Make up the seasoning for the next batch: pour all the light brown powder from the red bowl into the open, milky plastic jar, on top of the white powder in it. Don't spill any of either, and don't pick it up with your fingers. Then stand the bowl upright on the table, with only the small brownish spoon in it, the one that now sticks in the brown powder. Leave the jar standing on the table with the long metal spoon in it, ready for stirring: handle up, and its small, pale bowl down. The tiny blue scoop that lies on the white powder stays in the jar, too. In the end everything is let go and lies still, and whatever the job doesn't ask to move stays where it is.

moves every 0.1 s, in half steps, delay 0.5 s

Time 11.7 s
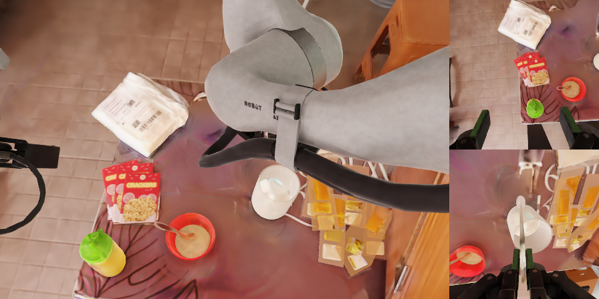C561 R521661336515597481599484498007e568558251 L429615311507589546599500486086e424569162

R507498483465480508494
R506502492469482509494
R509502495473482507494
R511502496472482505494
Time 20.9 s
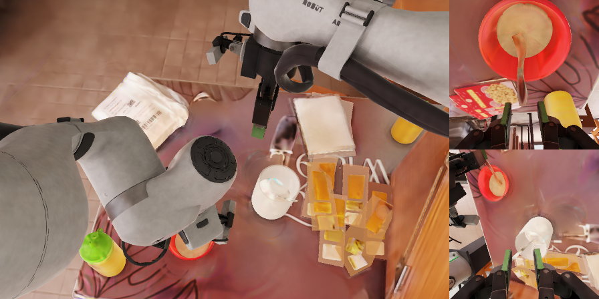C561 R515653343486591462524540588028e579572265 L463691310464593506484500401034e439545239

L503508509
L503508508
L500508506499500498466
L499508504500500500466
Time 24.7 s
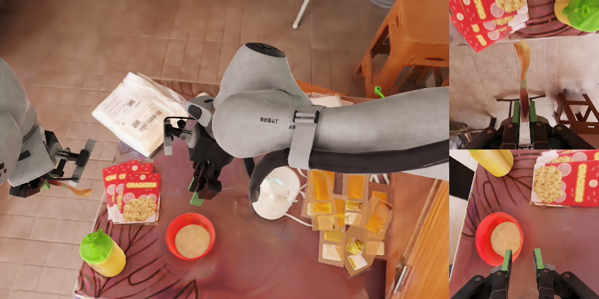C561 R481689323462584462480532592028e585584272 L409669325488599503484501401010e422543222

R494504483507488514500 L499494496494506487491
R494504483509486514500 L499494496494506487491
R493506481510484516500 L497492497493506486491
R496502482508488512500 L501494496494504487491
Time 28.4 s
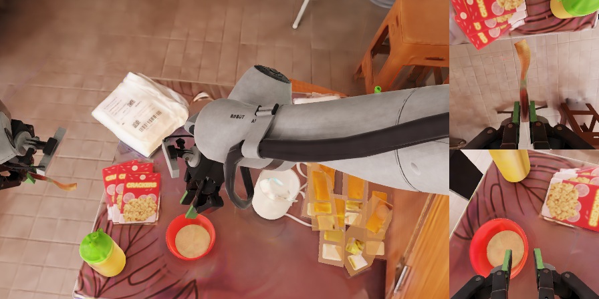C561 R478693318454580461463523590028e569572266 L404667326499600500482500402010e421543224

hold
hold
hold
hold
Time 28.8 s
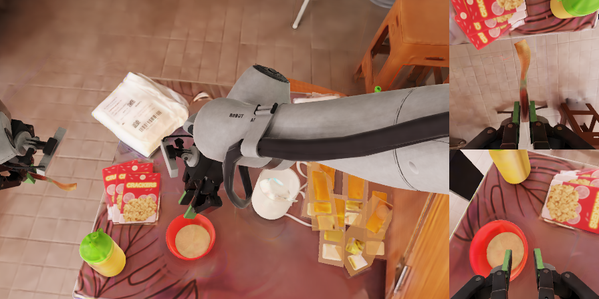C561 R477693319454580461463523590028e568572267 L404667326499600500482500402010e421543224

R496516495
R490534489
R487546487
R487556487
R489552493
R495546498
R501532502506500498500
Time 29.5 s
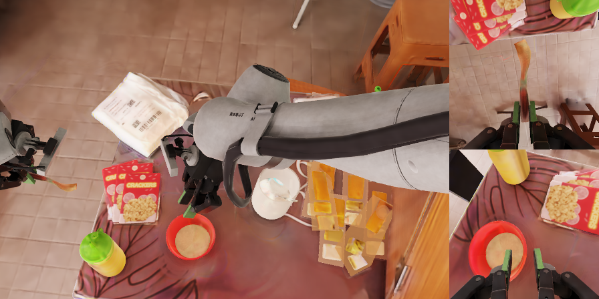C561 R477694318454579460462523590028e568573268 L404667326499600500482499402010e421543224

R504522505508500497500
R507514508508500497500
R507512508508500497500
R507510508508500497500
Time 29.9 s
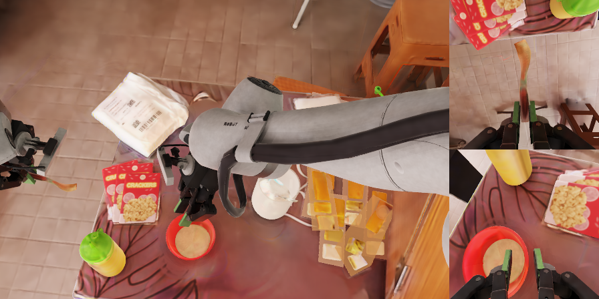C561 R474700315453578458463525589028e568576270 L404667326499600500482499402010e421543224

R506510506508500497500
R508510504505498496472
R506510498503498497472
R503506497501500497475
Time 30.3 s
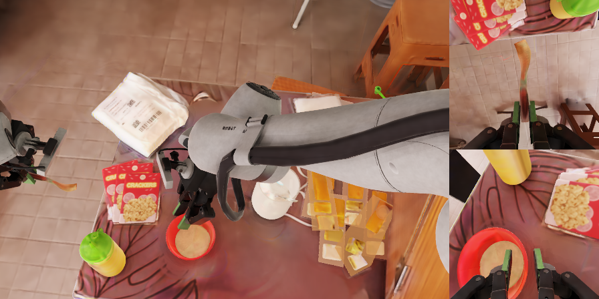C561 R474701315453578458463525589028e567577271 L404667326500600500482500402010e421543224

R501502497502500499485
R501500497502500499495
R501500497502500499495
R502480499502500499495
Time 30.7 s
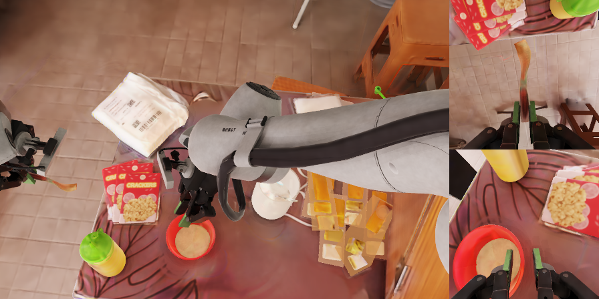C561 R474702316454579460462523590015e567578271 L404667326500600500482500402010e421543224

R504460499
R520426510502492499495
R536392519500486500495
R565370535497480499495
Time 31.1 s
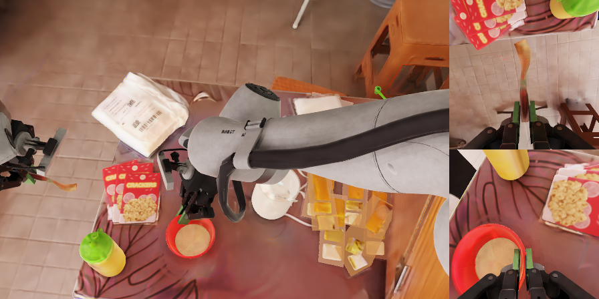C561 R474702316454579460462523590005e567577271 L404667326500600500482500402010e421543224

R585360549497476499495
R597366560497474499495
R599372561496474501495
R592390557499472498495
R583404552501472496495
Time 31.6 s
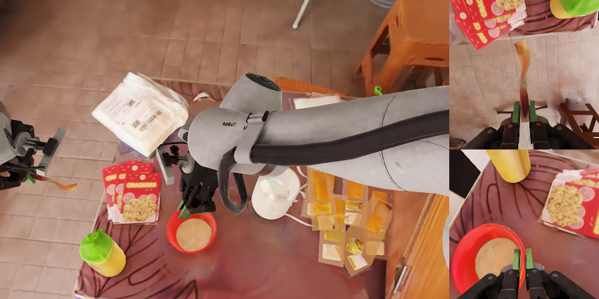C561 R477693319456580460458522588005e568574268 L404667326500600500482500402010e421543224

R573420547507472485495
R568428544512474479495
R565438541517474475495
R564444539520474472495
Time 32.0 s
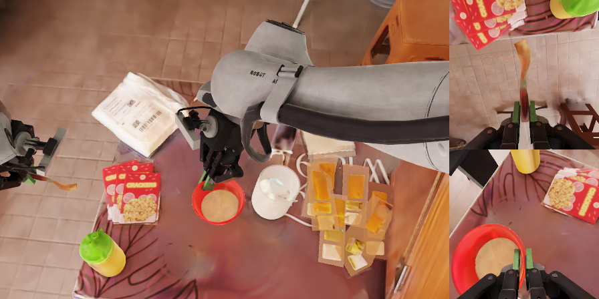C561 R492676329463581455448521583005e570570264 L404667326500600500482500402010e421543224

R565452537524474471495
R565460535524474471495
R566470532524474471495
R564478531526474472495
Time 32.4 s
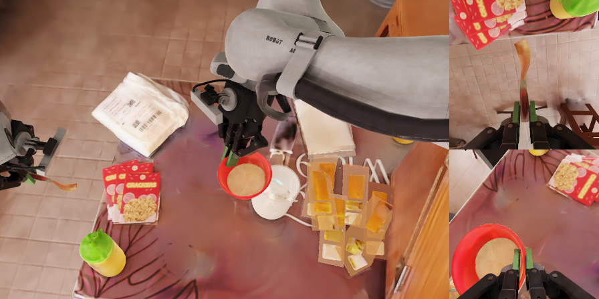C561 R502668337476587458439521577005e570569264 L404667326500600500482500402010e421543224

R558490529527474474495
R555500525529474475495
R550510517531474474495
R544512510530476477495
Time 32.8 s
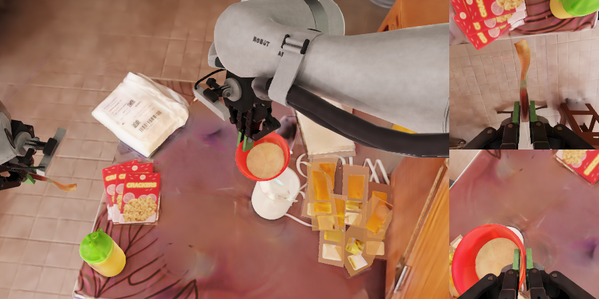C561 R510664343494595469432519571005e567566261 L404667326499600500482499402010e421543224

R536506500523484481495
R533504497520486485495
R531502498520488485495
R529502498521488487495
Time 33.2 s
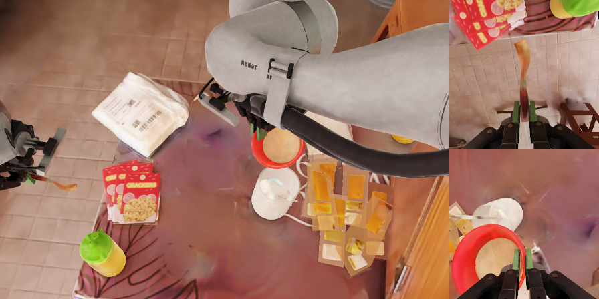C561 R517665349510598484426518564005e565563258 L404667326499600500482499402010e421543224

R526500495517492488495
R526500495519492487495
R525500498521492488495
R525502498521492488495
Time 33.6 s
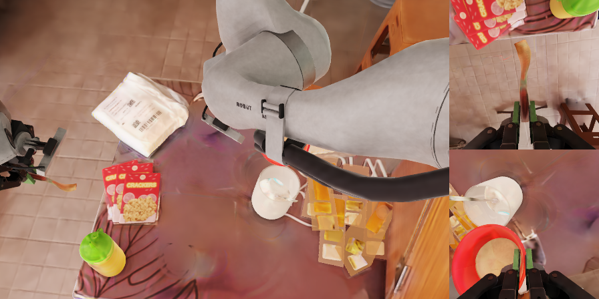C561 R519668351518598497421516559005e564560255 L404667326499600500482499402010e421543224

R521498493516498490495
R518494492511502494495
R516490492505506496495
R515488495503506497495
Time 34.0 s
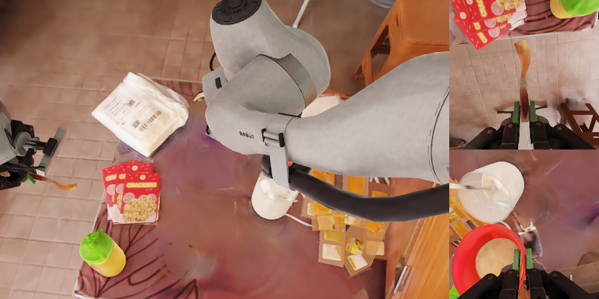C561 R521669353522597508417515553005e563558252 L404667326499600500482500402010e421543224

R513488495503506497495
R513490495503506497495
R511492494503506497495
R507494496
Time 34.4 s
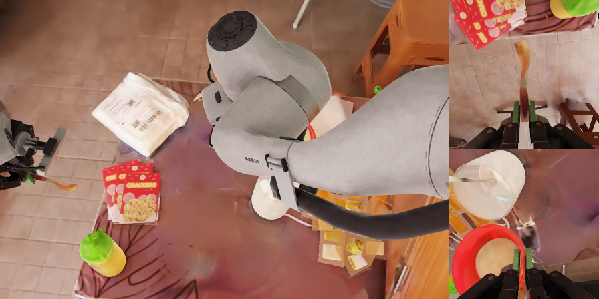C561 R522671352524596514415514550005e562557250 L404667326499600500482500402010e421543224

R503496497
hold
hold
hold
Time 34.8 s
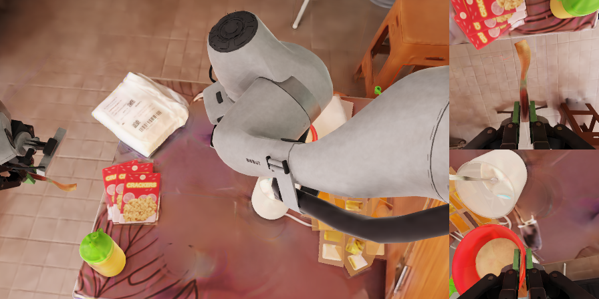C561 R523670352525596515416514552005e562556249 L404667326499600500482500402010e421543224

hold
R498504494511500496495
R496506489525498492495
R493508479536498488495
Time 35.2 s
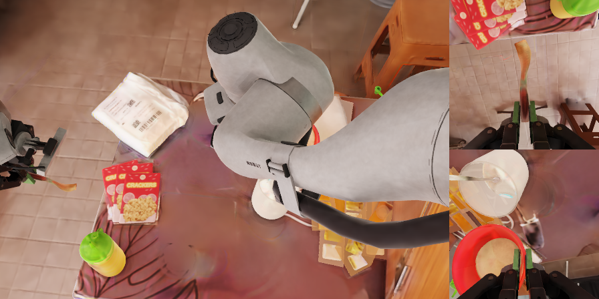C561 R523669352526595515417514553005e562555248 L404667326499600500482500402010e421543224

R492508471543498485495
R493506468545498484495
R493504468547498484495
R495500472545498484495
R494498477542498488495
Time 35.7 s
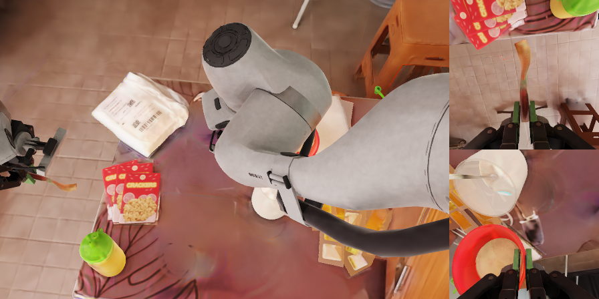C561 R523670352530592524417513554005e560554246 L404667326499600500482500402010e421543224

R495496480538500489495
R499494484536500488495
R499492485535502486495
R497492486535502486495
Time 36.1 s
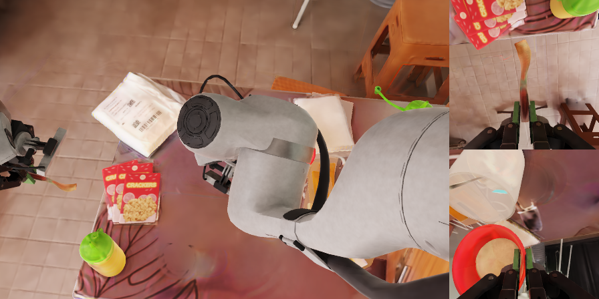C561 R522672348539580546417508556005e557552241 L404667326499600500482500402010e421543224

R497494486535502486495
R495496487535502486495
R494502487533502486495
R492506488533500486495
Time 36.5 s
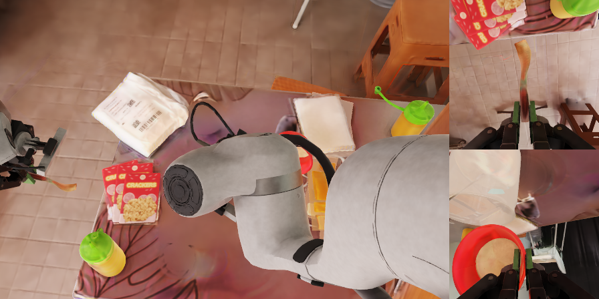C561 R521672345543567561417502556005e554551239 L404667326499600500482500402010e421543224

R490510489533500486495
R490514489533500486495
R488514489531502487495
R488516489531502487495
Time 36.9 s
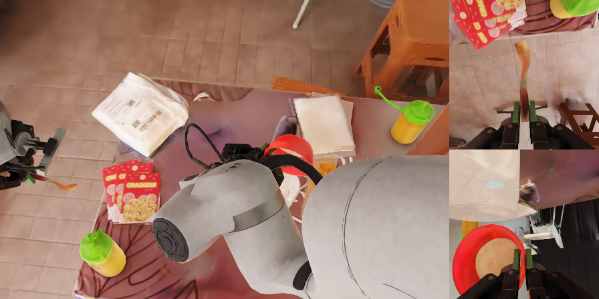C561 R521670343548550572417498556005e551552239 L404667326499600500482500402010e421543224

R489516491531502487495
R489518491531502487495
R490518495520500491495
R491518499511500496495
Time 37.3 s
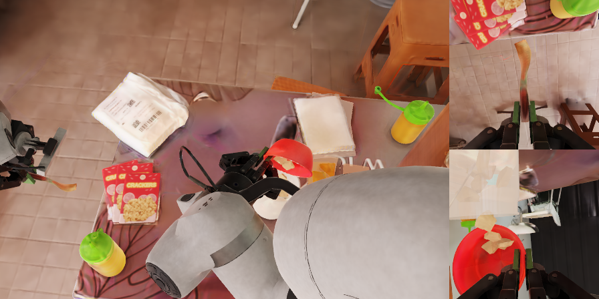C561 R520669340550533580417494555005e547554243 L404667326499600500482500402010e421543224

R495514504
R496510508
R496508506
R496510506
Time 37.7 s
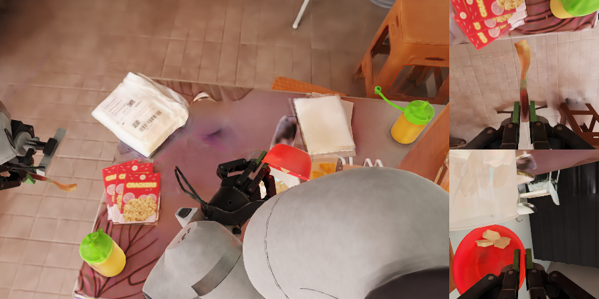C561 R519669338552516584416491554005e543558248 L404667326499600500482500402010e421543224

R495510504
R495510504
R495508504
R496504501
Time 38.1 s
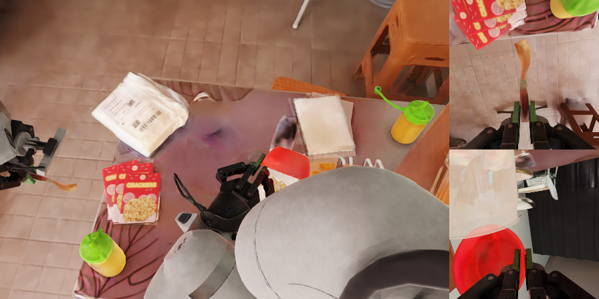C561 R519670338552514585416490553005e541560250 L404667326499600500482500402010e421543224

hold
hold
hold
hold
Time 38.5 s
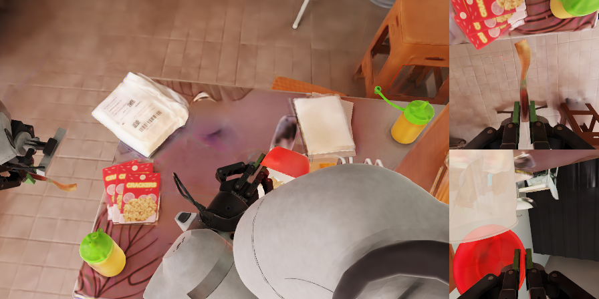C561 R519671338552514584416490554005e541561251 L404667326499600500482500402010e421543224

R500488500489500504495
R503478501477500508495
R505466502463500515495
R510450505453502516495
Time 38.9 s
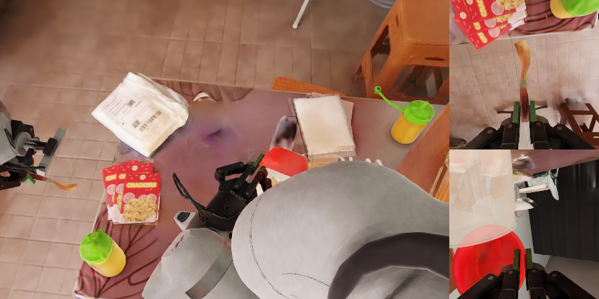C561 R518672339552514584416490554005e541561251 L404667326499600500482500402010e421543224

R506432500449500518495
R500422494450500519495
R478436478448498520495
R459454466450496519495
R443484456450494519495
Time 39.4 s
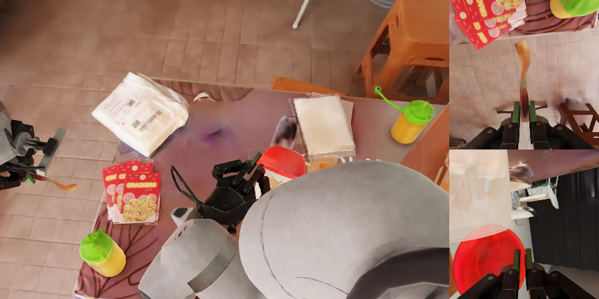C561 R517671340551528581417492555005e544557246 L404667326499600500482500402010e421543224

R438508454448494520495
R436526456448496522495
R438532462448496522495
R438536466449496524495
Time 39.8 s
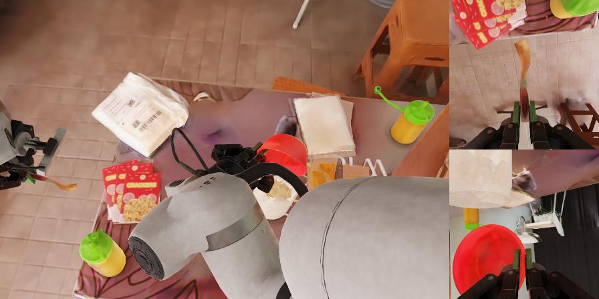C561 R515662339549553570419498558005e549550234 L404667326499600500482500402010e421543224

R434542468447496525495
R431546471447496525495
R427548472448496526495
R427548472448496526495
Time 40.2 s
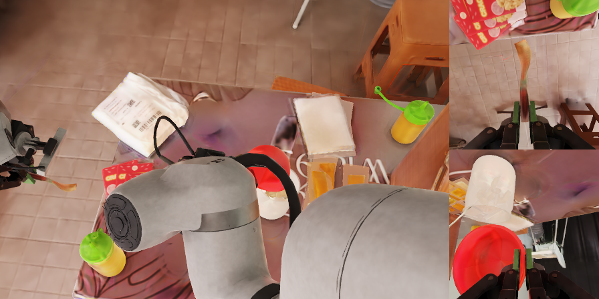C561 R506664331542573554419505558005e550548230 L404667326499600500482500402010e421543224

R428548474448496526495
R430548473447496525495
R431546473447496525495
R431548473445498525495
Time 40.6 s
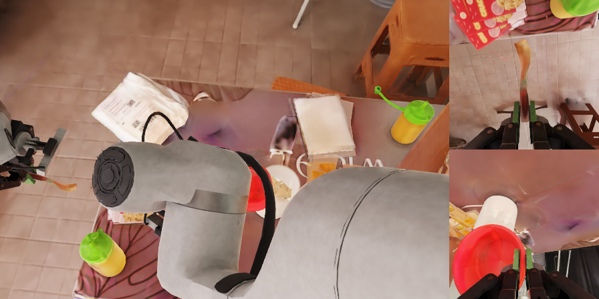C561 R497670324534588533418511556005e550550234 L404667326499600500482500402010e421543224

R431548473446498527495
R432550475446498527495
R433552477446498527495
R438550481446498527495
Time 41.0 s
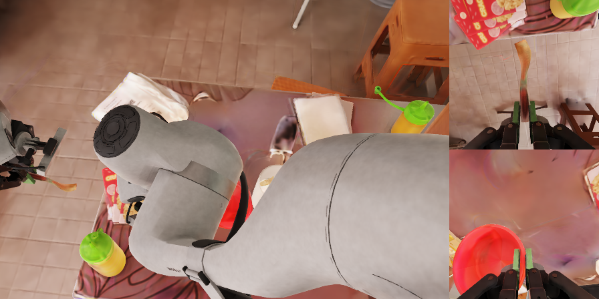C561 R487678318524597510416515552005e550554244 L404667326499600500482500402010e421543224

R442548484447498529495
R450542490447500529495
R456538494447500529495
R464530500447500529495
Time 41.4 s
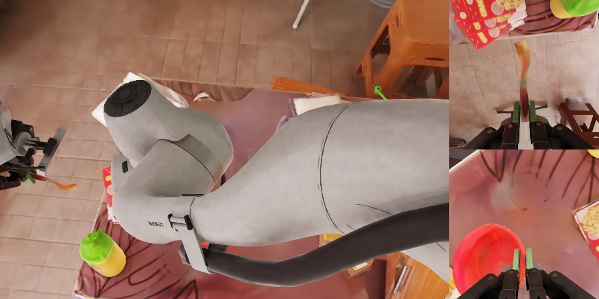C561 R479686312514598485415520548005e551563256 L404667326499600500482500402010e421543224

R467526503447500531495
R471526508460500526495
R474528511476502521495
R478522510486500515495
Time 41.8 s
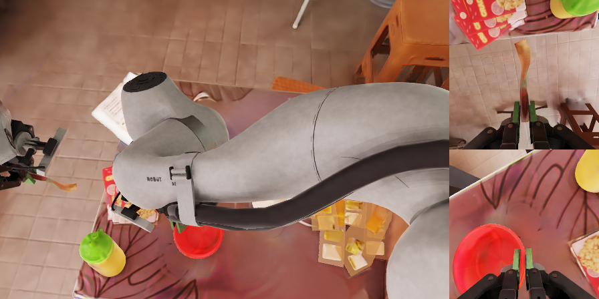C561 R474695308505592460413523543005e552575268 L404667326499600500482500402010e421543224

R482514508491500511495
R486506507497500510495
R486506507499500509495
R486506507499500509495
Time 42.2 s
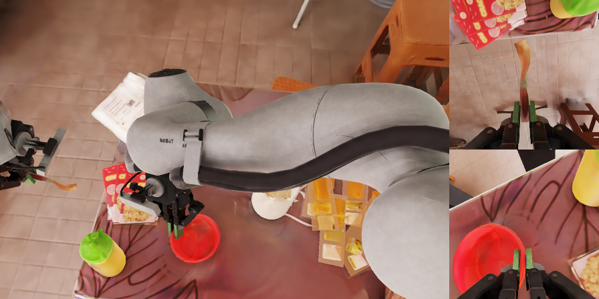C561 R472701307497582442411524538005e553587276 L404667326499600500482500402010e421543224

R486506507499500509495
R486506507499500509495
R486506507499500509495
R486506507499500509525
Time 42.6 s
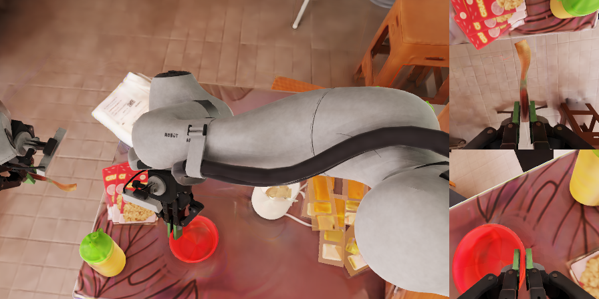C561 R471702307496580440411524538005e554591278 L404667326499600500482500402010e421543224

R486506507499500509525
R486506507499500509524
R486502509501500508514
R491480516502500506505
R496458520
R505432526
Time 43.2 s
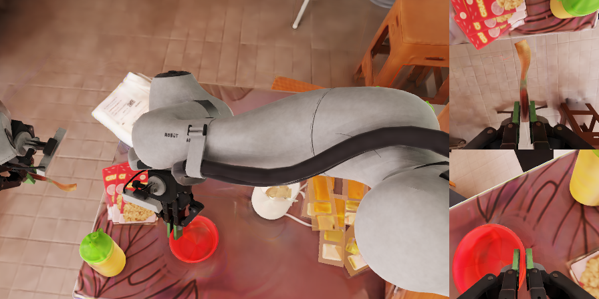C561 R471703307496580440411524538016e554591278 L404667326499600500482500402010e421543224

R514412527501502497500
R521408524
R533402522501504496540
R541398520500506494540
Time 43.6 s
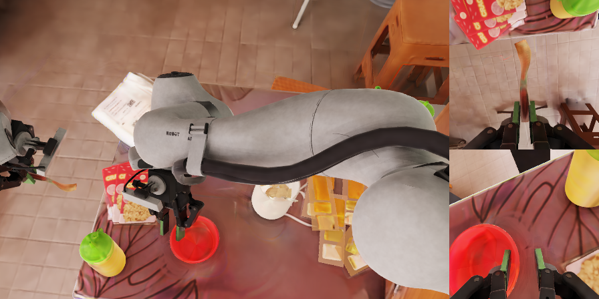C561 R469703309492579440410520538030e554592279 L404667326499600500482500402010e421543224

R546396518500508494540
R541420509500506494540
R551426512499508492534 L513500495501500502491
R560430515499508492524 L527500493502500506491
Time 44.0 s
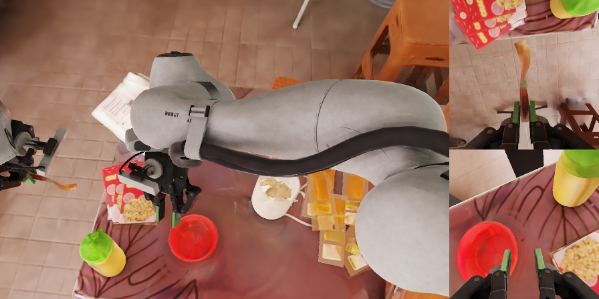C561 R468692314490580440410519540032e554589277 L404667326499600500482500402010e421543224

R565430518499510492515 L535500490503500508491
R572436524499510492506 L555498483503500509491
R577446526499510492500 L573498477503500509491
R573456521499510492500 L574496477505500509491
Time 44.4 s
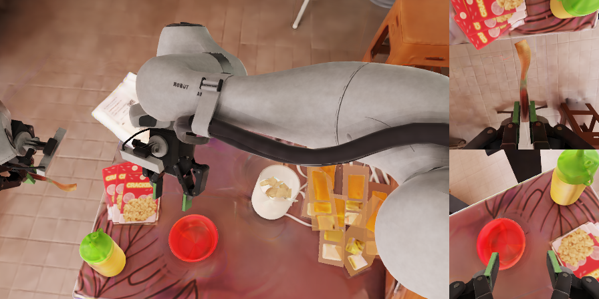C561 R472681318488580441411518543071e557584275 L404667326499600500482500402010e421543224

R570466520499510492500 L582500474505502509491
R570472520499510492500 L586502473505502509491
R566476520499508492500 L581504472505500509491
R569478521499510492500 L584506473505500509491
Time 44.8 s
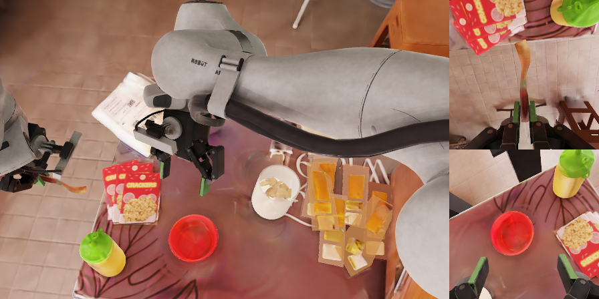C561 R480673323486580442414519547085e560581273 L411668325494600500482499402010e422543222

R571480522499510492500 L584510473504500511491
R563482516500508494500 L569508478503500509491
R563482516500510494500 L569512478503500509491
R565484518499510492500 L571514480504500511491
